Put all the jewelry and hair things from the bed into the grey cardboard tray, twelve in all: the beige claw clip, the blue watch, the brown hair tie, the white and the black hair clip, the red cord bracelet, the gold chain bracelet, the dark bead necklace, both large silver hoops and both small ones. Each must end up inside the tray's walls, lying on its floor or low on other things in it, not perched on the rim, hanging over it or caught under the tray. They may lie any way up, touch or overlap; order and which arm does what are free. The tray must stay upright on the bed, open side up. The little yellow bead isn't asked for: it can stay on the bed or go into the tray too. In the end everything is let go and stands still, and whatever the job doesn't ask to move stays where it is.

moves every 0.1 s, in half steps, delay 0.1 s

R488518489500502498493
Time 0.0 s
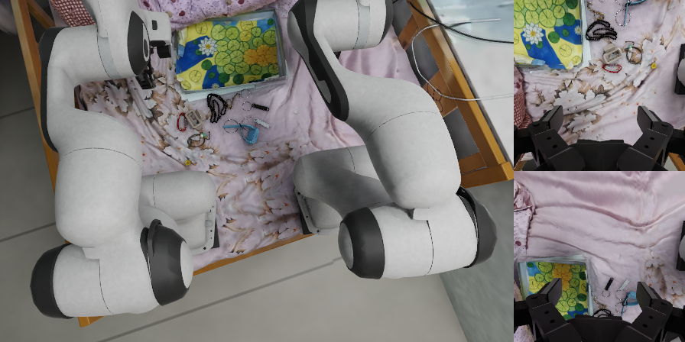C581 R540719365498600501511501401085e557637246 L429722348498600499513499401085e448636231

R474536478500506498493
R461556465501510496493
R449574454501512494500
R444578449501512496500
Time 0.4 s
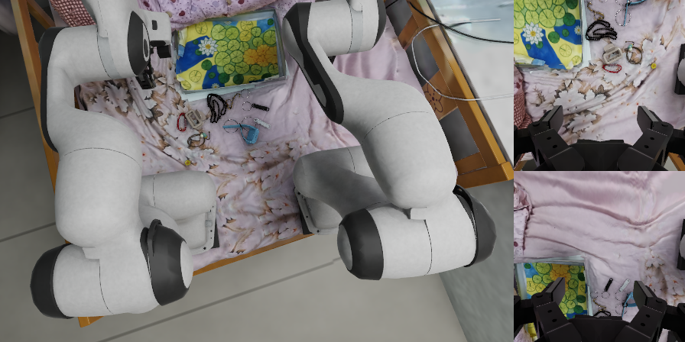C581 R537723363500600501509501400078e557637246 L429722348498600499513499401085e448636231

R443580444501514496500
R445576443503514497500
R449574445503514497500
R449574445503514497500
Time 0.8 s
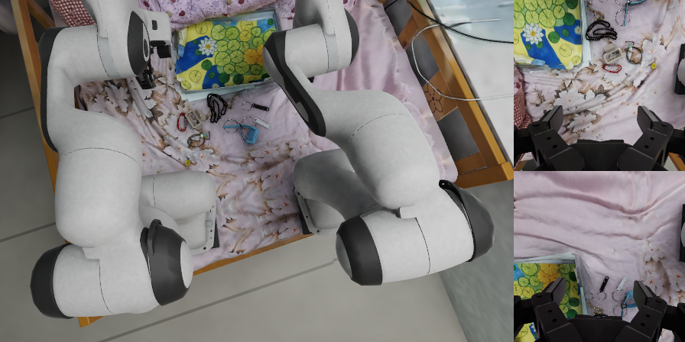C581 R529735357504600500504500400078e556637246 L429722348498600499513499401085e448636231

R451574444502516498500
R451576446502516498500
R453578446503516497500
R452580448501516496500
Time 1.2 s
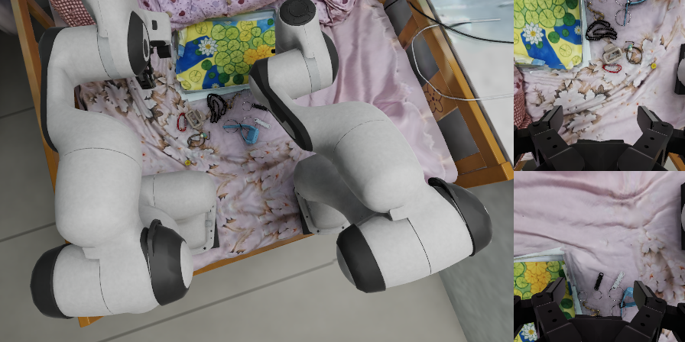C581 R521745350506600500498501400078e556638245 L429722348498600499513499401085e448636231

R450582450499514496500
R447584451497514495500
R445588451495514497500
R445590451493516496500
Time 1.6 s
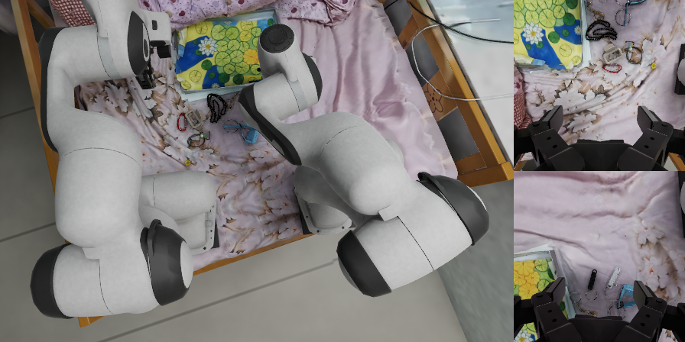C581 R514754343509600502493503400078e555637247 L429722348498600499513499401085e448636231

R445592451493516496500
R446594449493516496500
R446594449493516496500
R444594447491516496500
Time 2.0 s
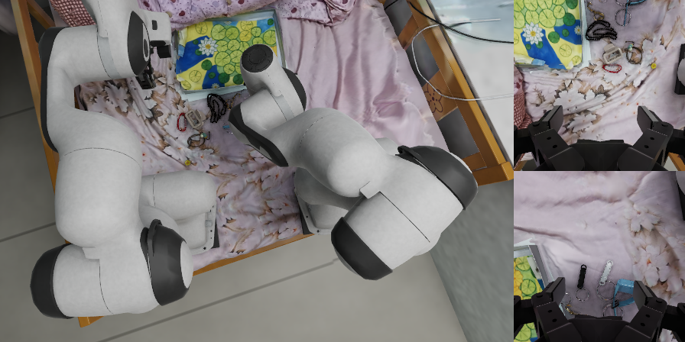C581 R507765338512599502487504401078e550633256 L429722348498600499513499401085e448636231

R445594445491516496500
R448588449491514496500
R457568464490512498500
R464560476492510498500
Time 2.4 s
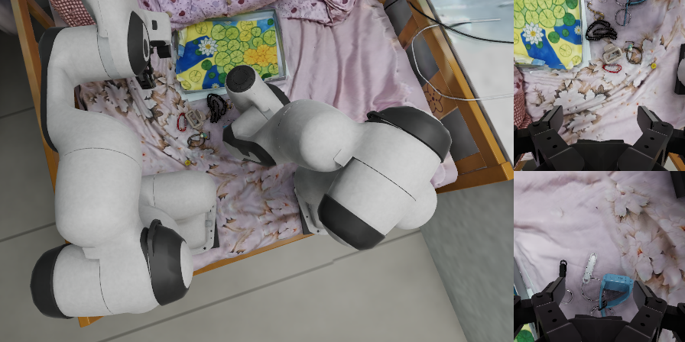C581 R500776330514599500481503402078e543630268 L429722348498600499513499401085e448636231

R471554483492508498500
R474550486494508499500
R477546485494506499500
R479542485494506499500
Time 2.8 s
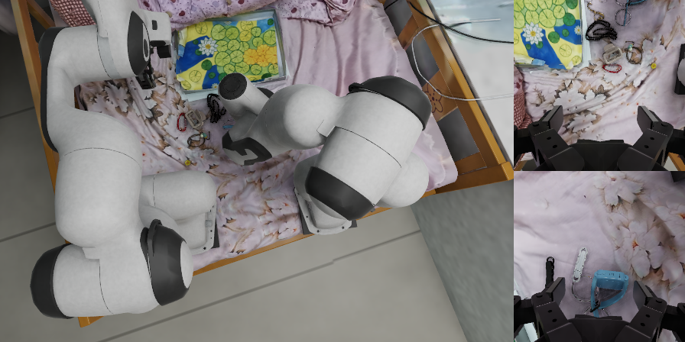C581 R497783328516599499478503403078e538630278 L429722348498600499513499401085e448636231

R481536485494504501500
R481534485492504500500
R483530486494504501500
R483530486494506501500
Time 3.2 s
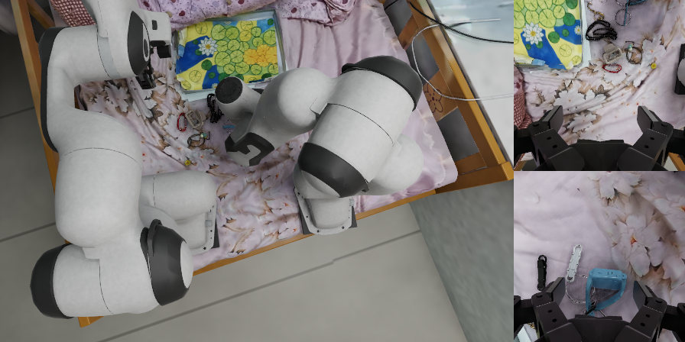C581 R496786327516599499477503403078e536630286 L429722348498600499513499401085e448636231

R483528486494506501500
R487524487494504501500
R488518489493502503500
R490514492493502503500
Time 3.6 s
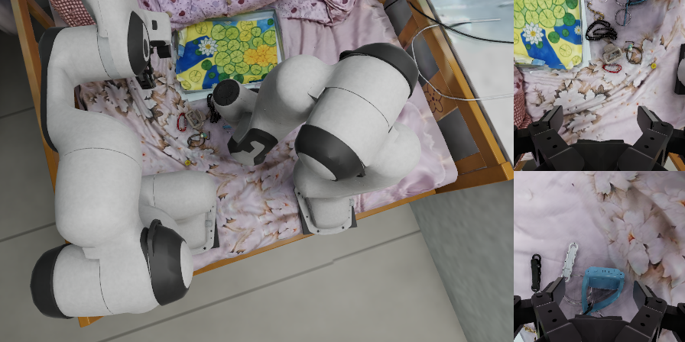C581 R494789326517599498476502403078e535631292 L429722348498600499513499401085e448636231

R493512494
R495510495
R495510495
R495510495
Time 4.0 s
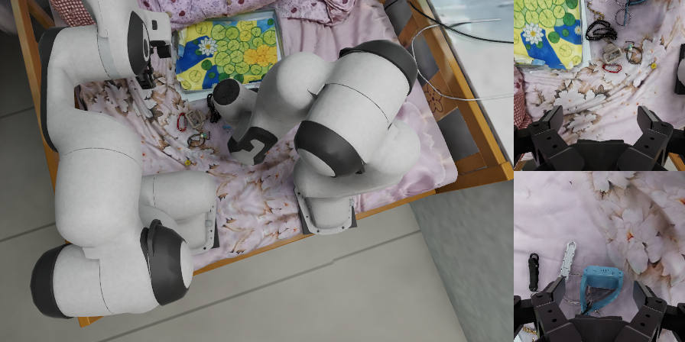C581 R494789326516599497475501403078e535631293 L429722348498600499513499401085e448636231

R495508495
R495506495
R497502497
hold
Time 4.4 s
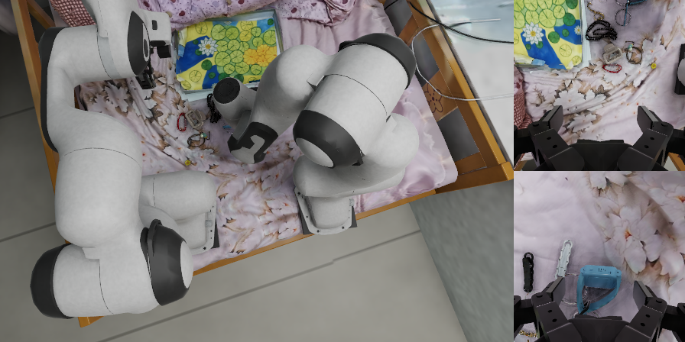C581 R493790325516599495475499403078e535632296 L429722348498600499513499401085e448636231

hold
R503498503
R503498503
R503498503
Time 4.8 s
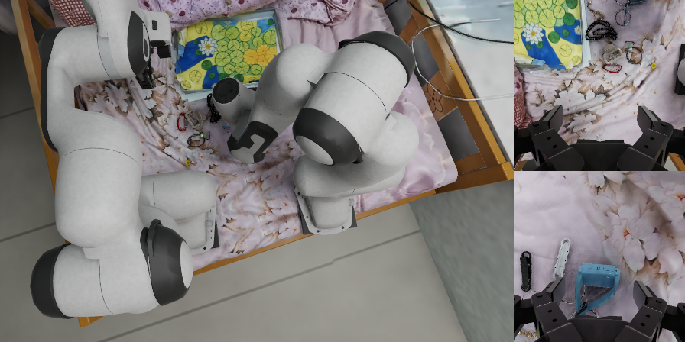C581 R493790325516599495475499403078e535632297 L429722348498600499513499401085e448636231

R504498501
R503498503
R504498501
R503498503
R503508503
R505518503
R504520501
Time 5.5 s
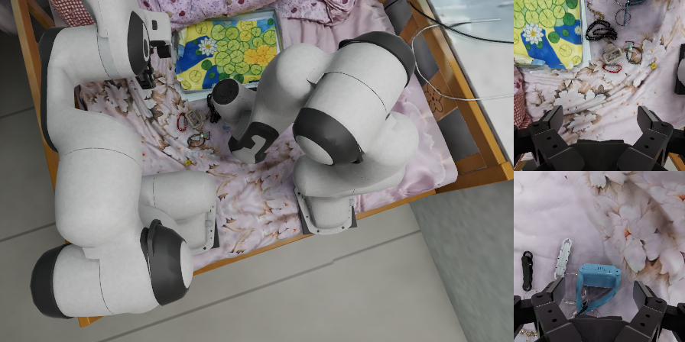C581 R493790325516599496476501403078e535632298 L429722348498600499513499401085e448636231

R501526496
R498530491494502501500
R494530490494502501500
R490530490494502501500
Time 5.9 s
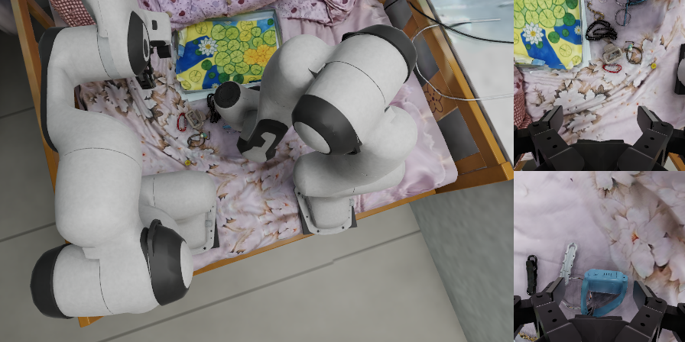C581 R495793326517599499476503403078e535633302 L429722348498600499513499401085e448636231

R486530489493502503500
R488526491495502503500
R488524491
R489518493
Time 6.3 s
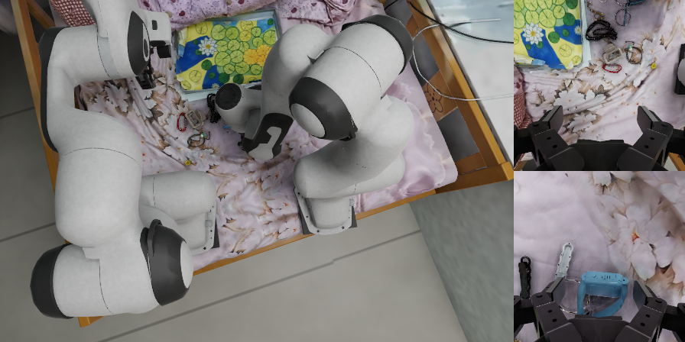C581 R495795326516599498475502403078e534634307 L429722348498600499513499401085e448636231

R489514495
R491510496
R491508496
R491508496
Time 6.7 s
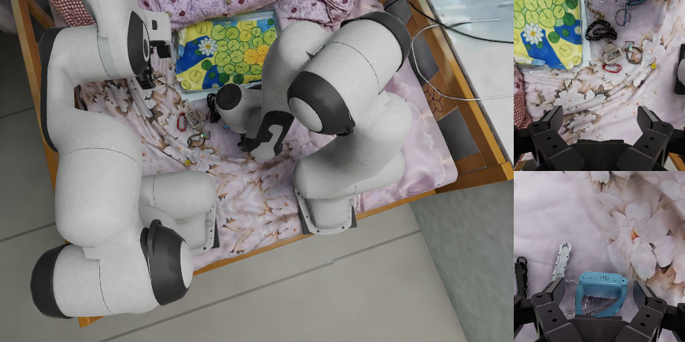C581 R495796326516599498475502403078e534635309 L429722348498600499513499401085e448636231

R491508496
R493508496
R495506497
R497504497
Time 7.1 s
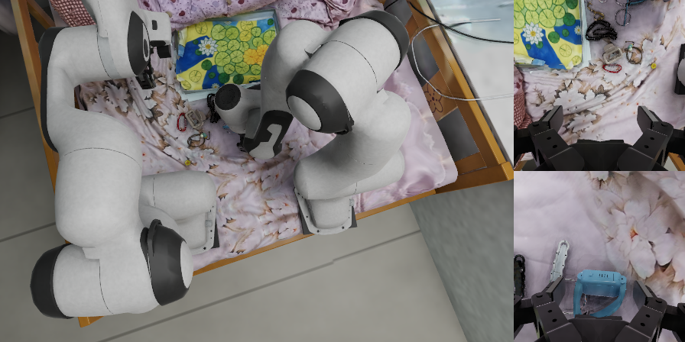C581 R494797325516599497475501403078e534636310 L429722348498600499513499401085e448636231

hold
hold
hold
hold
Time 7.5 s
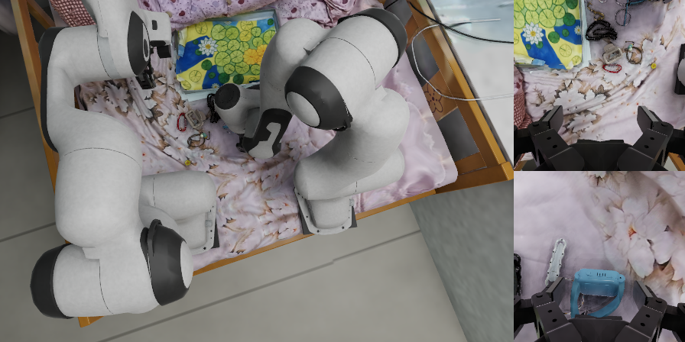C581 R493798325516599496475500403078e533636311 L429722348498600499513499401085e448636231

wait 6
R502498502500500498460
R502498502500500498460
R502498502500500498460
R502498502500500498460
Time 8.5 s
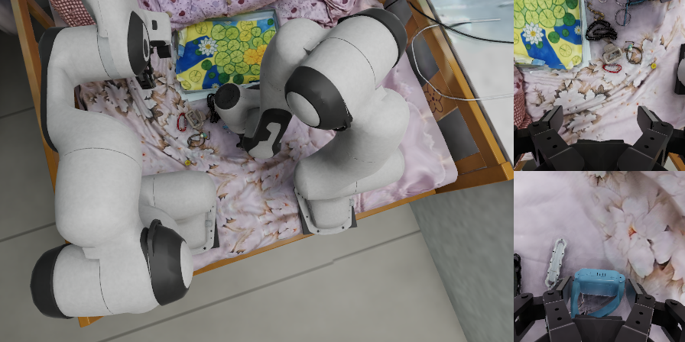C581 R493798325516599496475500403058e533636311 L429722348498600499513499401085e448636231

R502498500500500498460
R502498500500500498460
R502498500500500498460
hold
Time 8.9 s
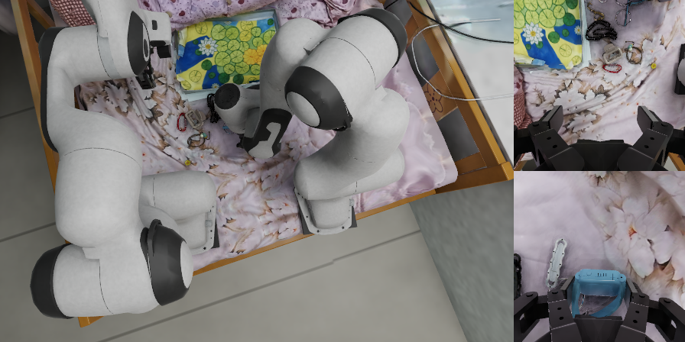C581 R493798325516599496475500403053e533636311 L429722348498600499513499401085e448636231

hold
hold
hold
hold
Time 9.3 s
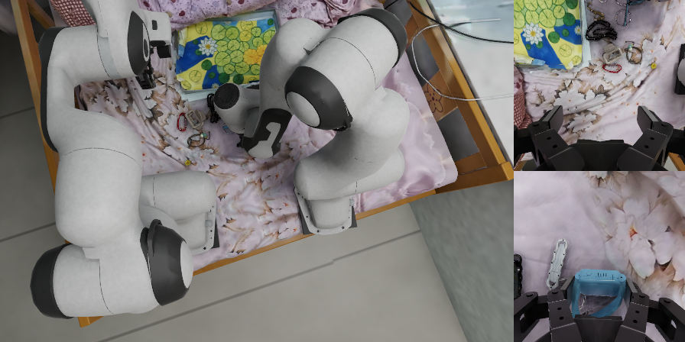C581 R494798325517599496475500403053e533636311 L429722348498600499513499401085e448636231

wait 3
R502476502
R501452504
R507420532502500500490
R523396563506500499490
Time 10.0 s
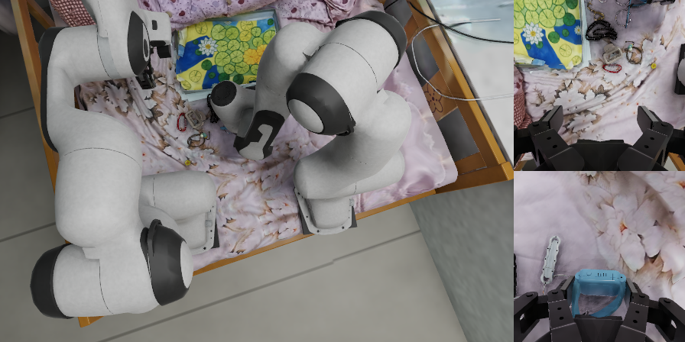C581 R491795323516598491471496404053e534635307 L429722348498600499513499401085e448636231

R539406591511500498490e520468338
R544420606513500497490
R539442603511502498490
R529462599504504501490
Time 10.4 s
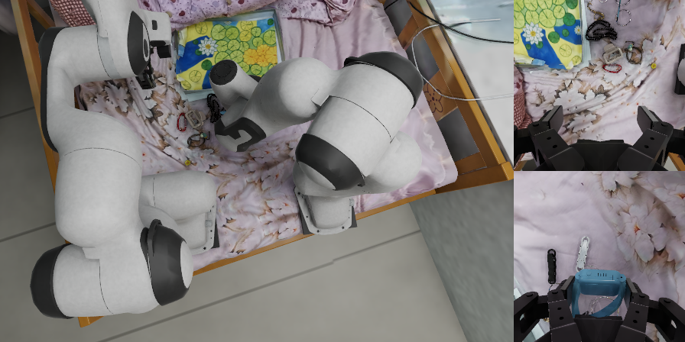C581 R493782334517598494470500405053e536630288 L429722348498600499513499401085e448636231

R523476599500506502490
R521484599
R522492603496502501490
R520500605496502501490
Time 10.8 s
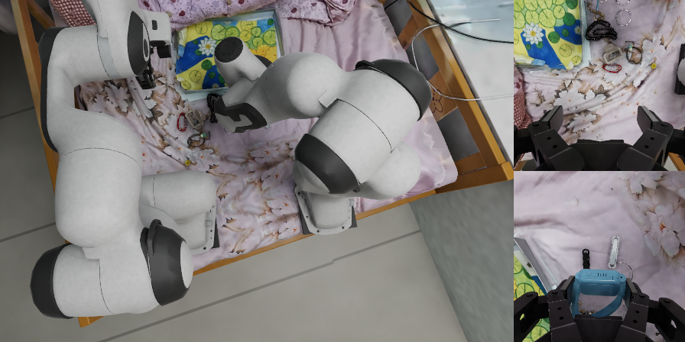C581 R496776347516599497465503406053e537630286 L429722348498600499513499401085e448636231

R516510602493502503490
R514518603491504502490
R513524605491504502490
R514528603493506503490
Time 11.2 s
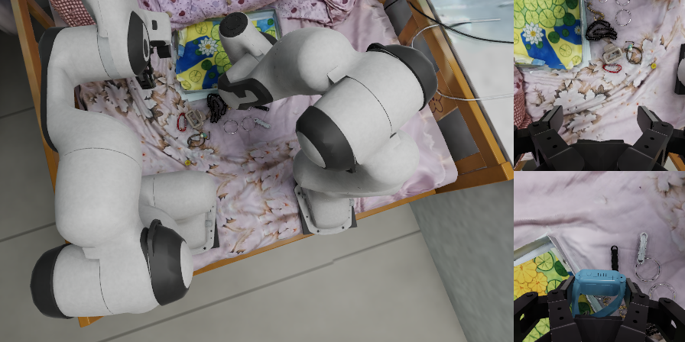C581 R499773361516599497464503407053e539631294 L429722348498600499513499401085e448636231

R513532605493508503490
R515536606496508501490
R516536604496508501490
R515542606496508499490
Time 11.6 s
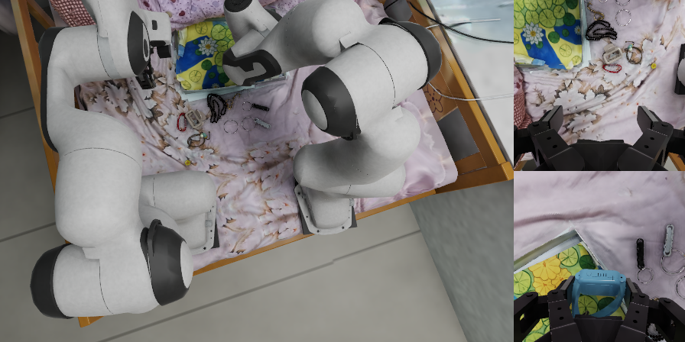C581 R500774375515599495460502408053e542633307 L429722348498600499513499401085e448636231

R517546606496508499490
R517550606496508499490
R518560604498508500490
R519568600498508500490
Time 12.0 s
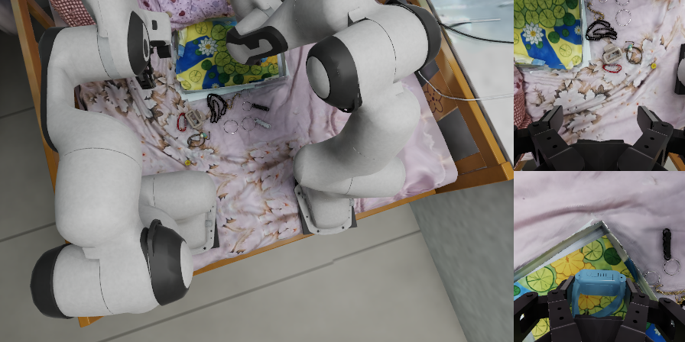C581 R502776388515599494457501410053e544638319 L429722348498600499513499401085e448636231

R518572592498506498490
R517564571e499554580
R513566554498504498490e495552569
R511566541
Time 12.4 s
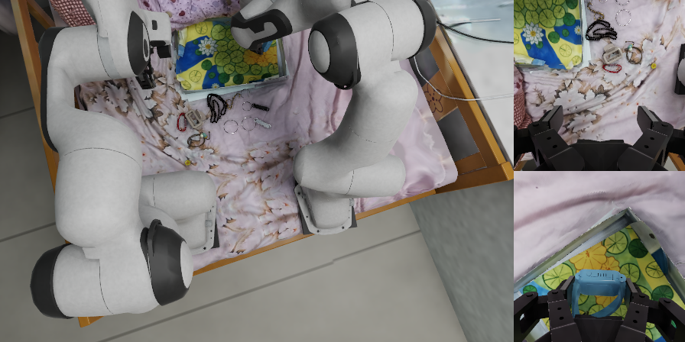C581 R503783400513599492453499412053e546644330 L429722348498600499513499401085e448636231

R511562533
R514560530
R516556530503502497490
R516554530
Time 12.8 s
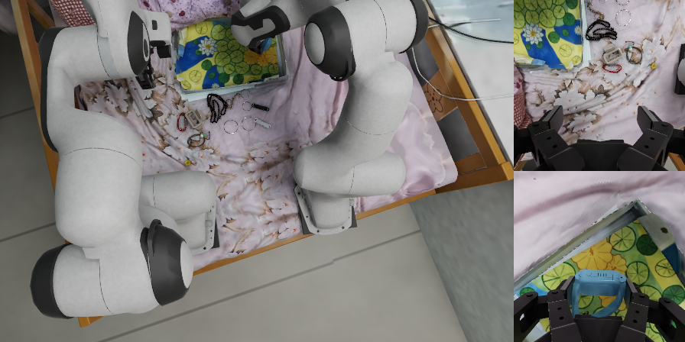C581 R503787401513599490452498412053e545647334 L429722348498600499513499401085e448636231

R514550530
R514550528
R514550528
R515546526
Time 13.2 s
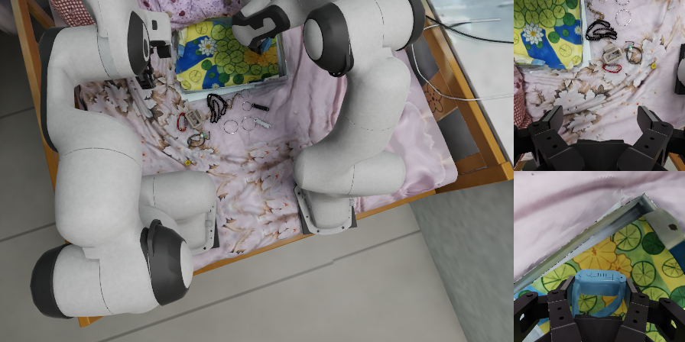C581 R503790402514599490452498413053e545649336 L429722348498600499513499401085e448636231

R513542523
R514536521
R514532521505500497490
R514530521505500497490
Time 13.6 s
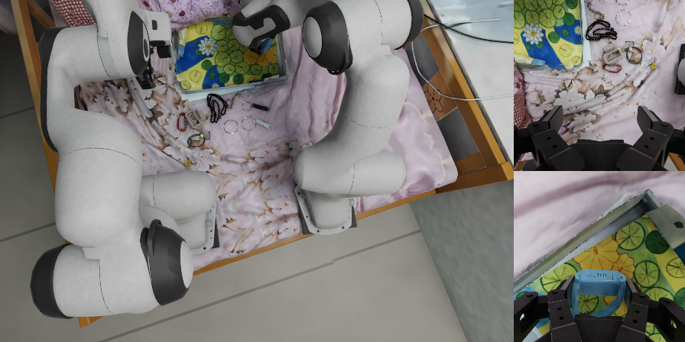C581 R503792403513599490451497413053e545651338 L429722348498600499513499401085e448636231

R514530520505500497490
R513528517
R508522510
R503512507
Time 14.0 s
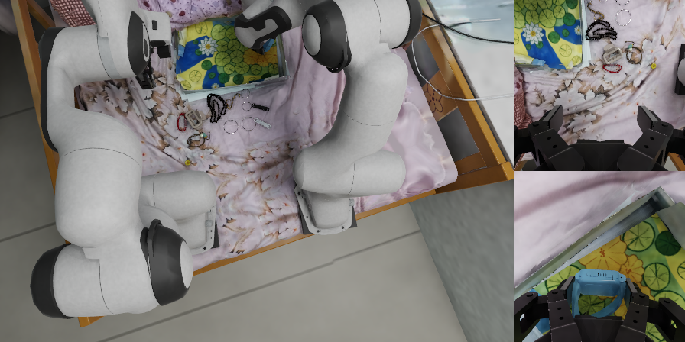C581 R505795405515599491451499413053e545652339 L429722348498600499513499401085e448636231

hold
R498494502
R500492500
R501492496
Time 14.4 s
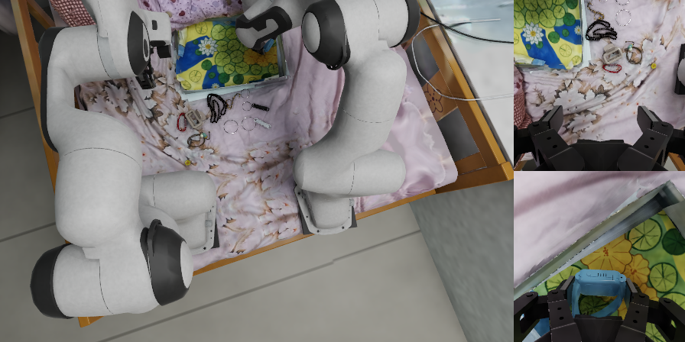C581 R505796406514599491451499413053e545654341 L429722348498600499513499401085e448636231

R503494497
R503494495
R503494495
R503494495
R503494495
R503494495
R503494495500500498514
R503492495500500498511
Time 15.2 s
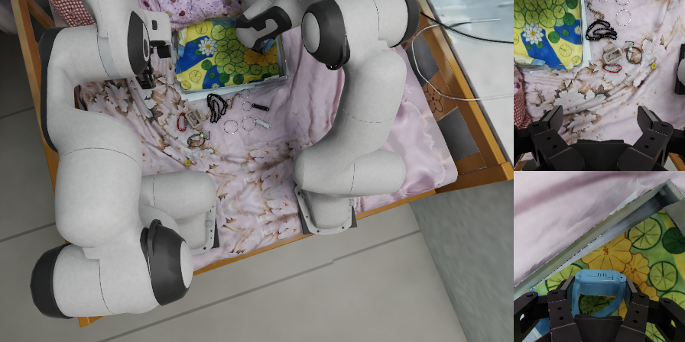C581 R505796406514599492451500413053e545654341 L429722348498600499513499401085e448636231

R503492495500500500511
R503490495500498500507
R504466493
R502444490
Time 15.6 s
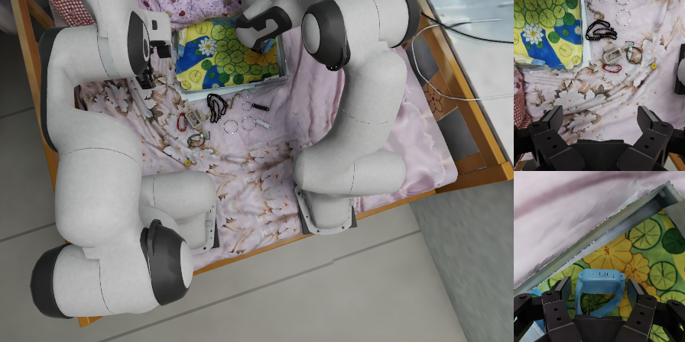C581 R505795406515599493451501413064e545653340 L429722348498600499513499401085e448636231

R500414465499494504500
R497392440500490508500
R497406411500488510500
R503430394500486510500
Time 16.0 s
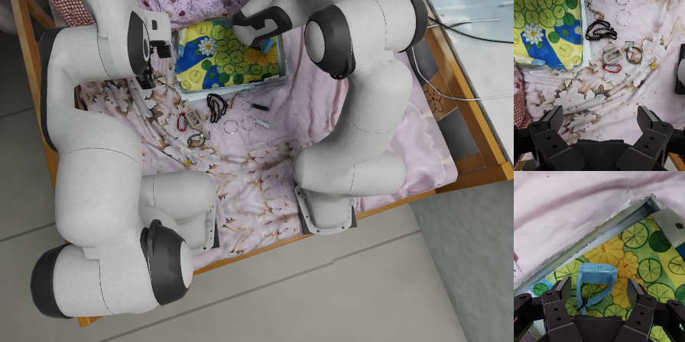C581 R503784404514599495453502412064e545647333 L429722348498600499513499401085e448636231

R505454386500486510500
R505478415498490510500
R502492418497490512500
R497498420499490514500
